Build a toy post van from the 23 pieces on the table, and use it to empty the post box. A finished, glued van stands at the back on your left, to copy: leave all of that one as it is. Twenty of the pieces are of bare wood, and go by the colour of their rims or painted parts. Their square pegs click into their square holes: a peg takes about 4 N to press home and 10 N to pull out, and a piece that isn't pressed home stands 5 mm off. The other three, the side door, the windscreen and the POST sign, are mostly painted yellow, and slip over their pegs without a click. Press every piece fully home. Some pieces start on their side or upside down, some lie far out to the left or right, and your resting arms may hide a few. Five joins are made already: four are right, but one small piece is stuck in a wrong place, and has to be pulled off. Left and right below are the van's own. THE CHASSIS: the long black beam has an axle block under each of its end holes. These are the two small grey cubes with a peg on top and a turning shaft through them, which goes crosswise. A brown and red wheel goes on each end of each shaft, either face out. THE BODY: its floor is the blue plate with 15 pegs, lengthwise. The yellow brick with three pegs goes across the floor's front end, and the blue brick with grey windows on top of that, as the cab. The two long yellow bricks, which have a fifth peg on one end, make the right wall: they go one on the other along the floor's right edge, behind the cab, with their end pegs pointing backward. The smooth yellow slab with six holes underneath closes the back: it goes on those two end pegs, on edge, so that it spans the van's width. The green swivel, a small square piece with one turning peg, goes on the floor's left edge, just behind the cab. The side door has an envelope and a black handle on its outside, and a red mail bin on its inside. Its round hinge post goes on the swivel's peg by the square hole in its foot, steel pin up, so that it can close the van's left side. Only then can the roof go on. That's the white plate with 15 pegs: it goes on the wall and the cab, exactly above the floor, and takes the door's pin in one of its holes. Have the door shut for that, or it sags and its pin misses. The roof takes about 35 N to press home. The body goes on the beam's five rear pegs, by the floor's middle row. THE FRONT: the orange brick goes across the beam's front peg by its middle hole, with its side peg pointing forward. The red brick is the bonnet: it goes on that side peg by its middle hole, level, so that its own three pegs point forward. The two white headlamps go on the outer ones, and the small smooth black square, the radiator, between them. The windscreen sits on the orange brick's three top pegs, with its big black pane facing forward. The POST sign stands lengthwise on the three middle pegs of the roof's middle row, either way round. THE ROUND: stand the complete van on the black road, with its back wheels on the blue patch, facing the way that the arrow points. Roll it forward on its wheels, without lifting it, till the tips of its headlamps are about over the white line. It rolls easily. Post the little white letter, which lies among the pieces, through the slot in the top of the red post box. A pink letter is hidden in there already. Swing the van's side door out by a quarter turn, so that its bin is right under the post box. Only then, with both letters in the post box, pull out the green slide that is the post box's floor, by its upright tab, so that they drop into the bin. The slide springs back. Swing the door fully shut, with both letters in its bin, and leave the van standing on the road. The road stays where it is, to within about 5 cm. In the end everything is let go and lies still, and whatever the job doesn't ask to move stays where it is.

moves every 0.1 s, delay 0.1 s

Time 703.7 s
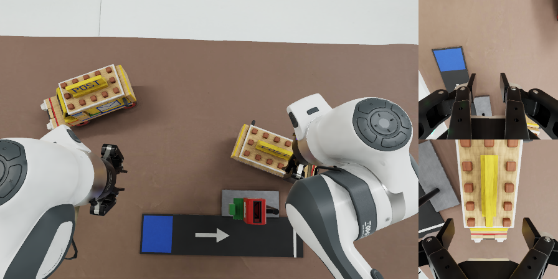C581 R554668268499600500534500594087e596580157 L452657251507600498512501599037e409578138

L463486486501502501500
L472486489
L469486489502503500500e493501478
L467486488502503501500e492501478
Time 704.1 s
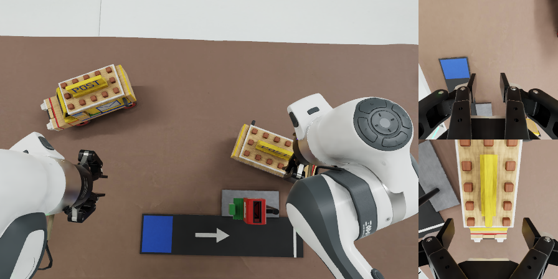C581 R554668268499600500535500594087e596580157 L441656247505600499509501600037e409579132

L460486486501503501500
L471487489501503502500
L470486489501504502500
L467487489502504503500
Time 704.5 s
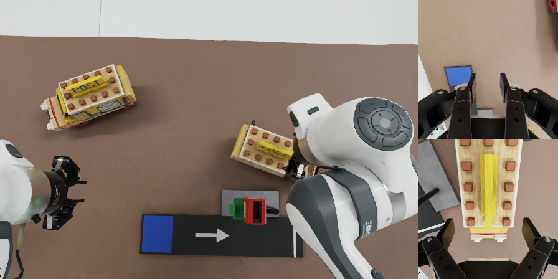C581 R554668268499600500535500594087e596580157 L430655244504600499506501600037e408579126

L459486488502504503500
L468487490502504502500
L466486489501504502500
L464486489501504503500
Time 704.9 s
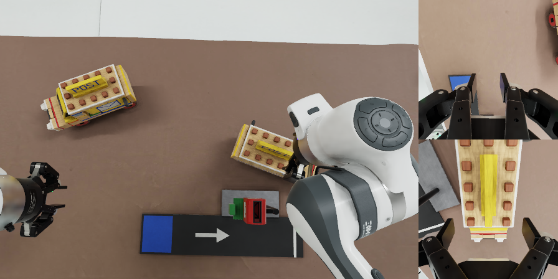C581 R554668268499600500535500594087e596580157 L421654242503600499505500600037e407580123

L462486489501504503500
L467487491501504502500
L471487492502504501500
L476487493501505501500
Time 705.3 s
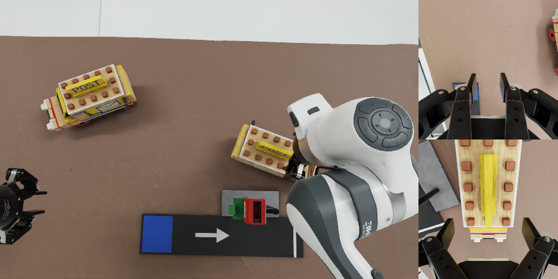C581 R554668268499600500535500594087e596580157 L410654238502600499503500600037e407580119

L479487494501505502500
L482487495501505502500
L484488496501505502500
L486488497501505501500
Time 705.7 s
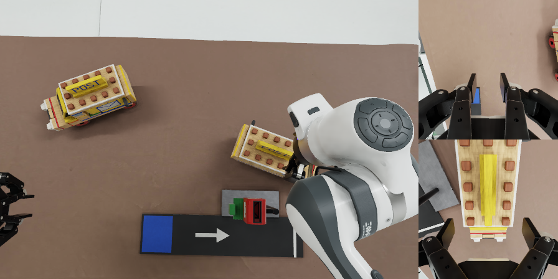C581 R554668268500600500535500594087e596580157 L405653237501600500503500600037e407581117

L487488497501505501500
L487488497501505501500
L487488497501505502500
L490488497501505502500
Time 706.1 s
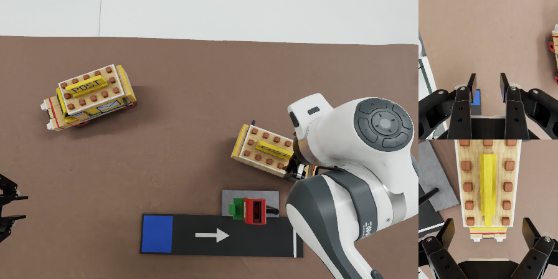C581 R554668268500600500535500594087e596580157 L402653236501600500503500600037e407581116

L493488498501505501500
L495488499501505501500
L496488499501505501500
L496488499501506501500
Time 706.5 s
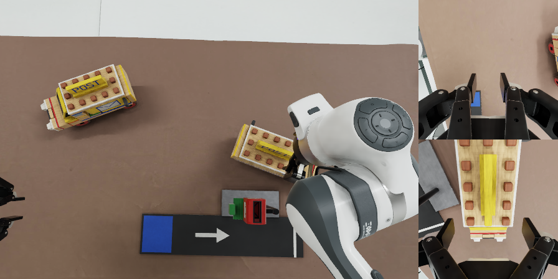C581 R554668268500600500535500594087e596580157 L401653236501600500503500600037e407581116

L496488499501506501500
L497489500501504501500
L499491501
L501494502
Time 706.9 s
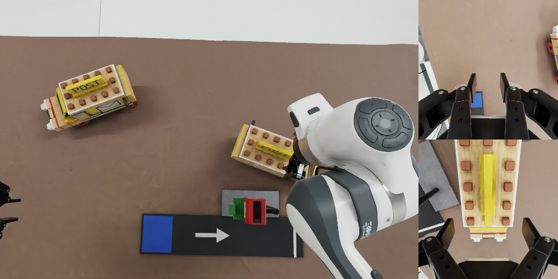C581 R554668268500600500535500594087e596580157 L399651235500600501506499600037e407581115

L502497502
L502500502
L501501502
L501502502
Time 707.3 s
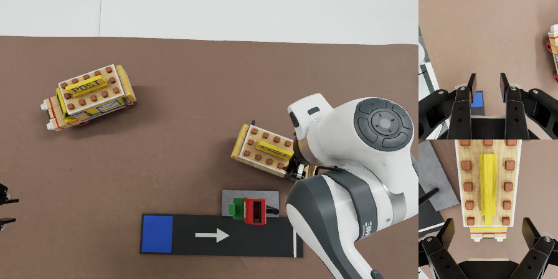C581 R554668268500600500535500594087e596580157 L400650235500600501508499600037e406582114

L500502502
L500502502
L500502502
L500502502
L500502502
L500501502
L500501502
hold
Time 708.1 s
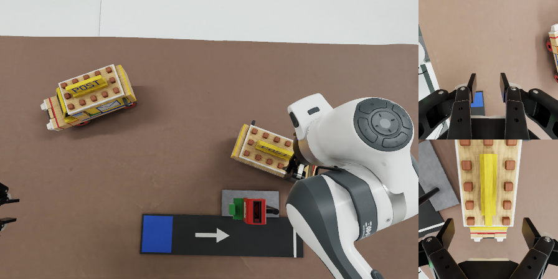C581 R554668268500600500535500594087e596580157 L400650235500600501508499600037e406581114

hold
hold
hold
hold
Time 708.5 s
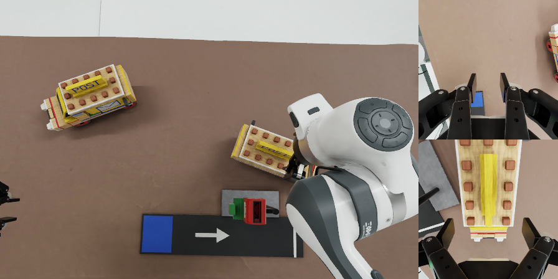C581 R554668268500600500535500594087e596580157 L400650236500600501508499600037e406581115

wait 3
R500503500
R500505500
R500509500
R500513501
R499520502
R499526503
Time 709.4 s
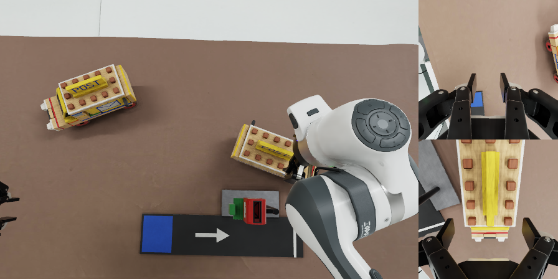C581 R554669267500600499535501594087e596580157 L400650236500600501507499600037e406581115

R498522505
R498523505
R497522507
R496521507
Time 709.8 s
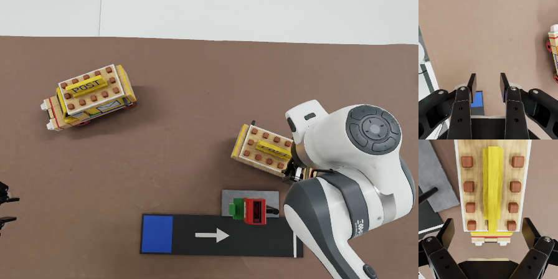C581 R555674266500600499534501594087e596580158 L400650236500600501507499600037e406581115

R495518507
R494516506
R493515506
R493515506
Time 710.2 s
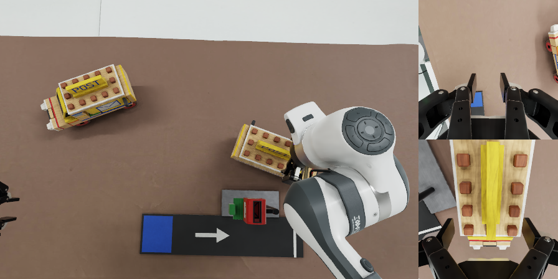C581 R556678267500600499533501594087e598580159 L400650236500600501507499600037e406581115

R493514506
R493514506
R494515506
R494512506
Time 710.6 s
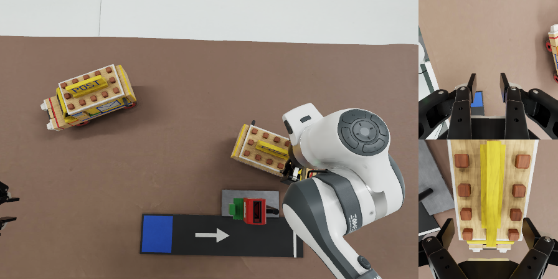C581 R556681266500600499533501594087e599580160 L400650236500600501507499600037e406581115

R494510506
R493508506
R493507506
R493506506
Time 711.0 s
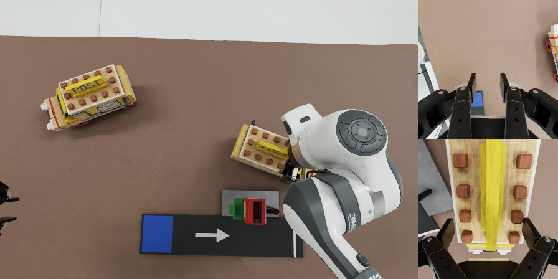C581 R555682267500600499534501594087e599580161 L400650236500600501507499600037e406581115

R494506505
R496504503
R498502502
hold
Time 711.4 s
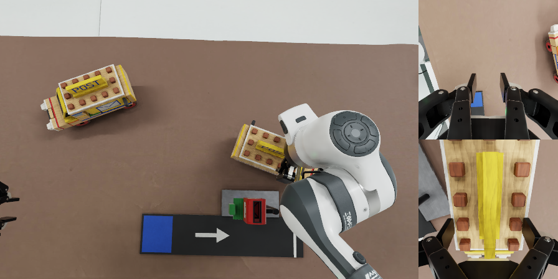C581 R554684268500600500534500594087e600581163 L400650236500600501507499600037e406581115

R500498501
R500497501
R500497501
R500497500
R500497500
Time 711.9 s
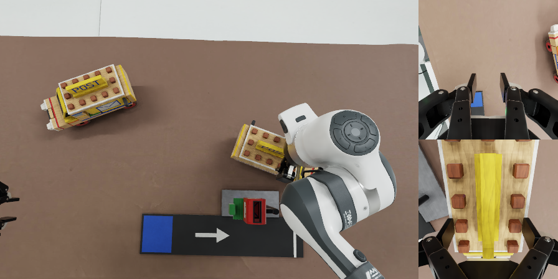C581 R554684268499600500535500594087e601581164 L400650236500600501507499600037e406581115

R501498499
hold
R501499499
R501499498
R501499498
R501499498
R502499499
R502499499
R502499499
hold
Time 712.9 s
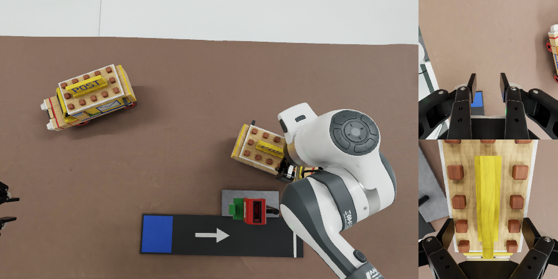C581 R554684268499600500534500594087e601581164 L400650236500600501507499600037e406581115

hold
hold
R501500500500500499460
R501500500500500499460
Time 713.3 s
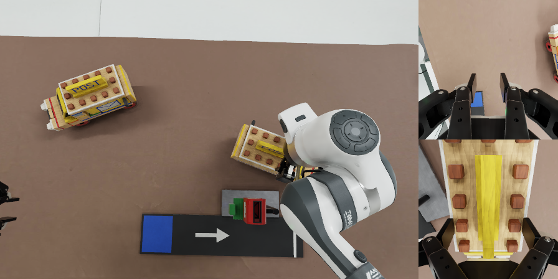C581 R554683268499600500534501594086e601581164 L400650236500600501507499600037e406581115

R501500500500500499460
R501500500500500499460
R501500500500500499460
R501500500500500499460
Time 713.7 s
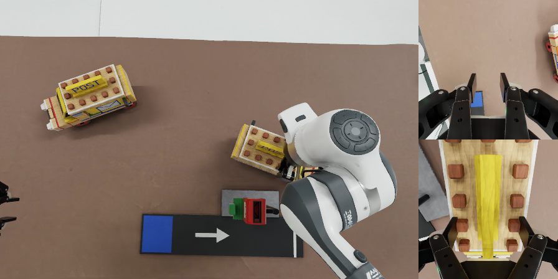C581 R554683268500600500534500594078e601581164 L400650236500600501507499600037e406581115

hold
hold
hold
hold
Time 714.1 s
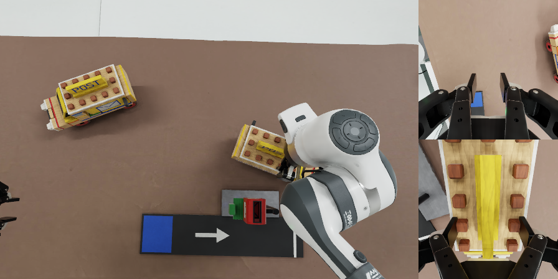C581 R554683268500600499534500594078e601581164 L400650236500600501507499600037e406581115

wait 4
R496490501
R493480502
R480470504
R467461507
R454461511502498502490
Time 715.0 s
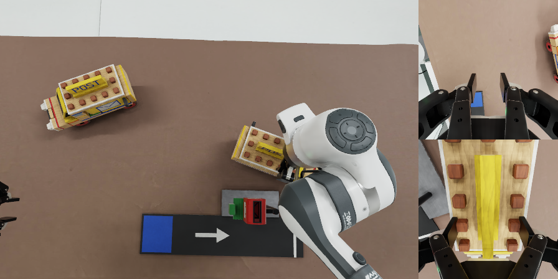C581 R552680267503600499535500594078e600581164 L400650236500600501507499600037e406581115

R447466513502497503490
R451475513501497504490
R451483514499495505490
R450488515498494506490
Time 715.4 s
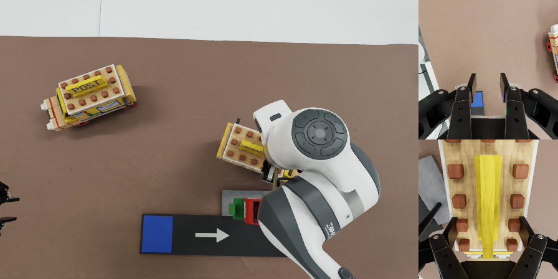C581 R540674268505600502532497595078e600582167 L400650236500600501507499600037e406581115

R455491515498495506490
R452492514498494506490
R450491512498493505490
R455490511499493504490
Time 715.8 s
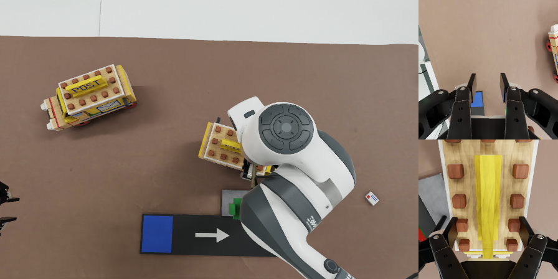C581 R528674269504600501527498596078e601587176 L400650236500600501507499600037e406581115

R451489508499492504490
R449488507499492504490
R454488506499492504490
R452488505499492504490
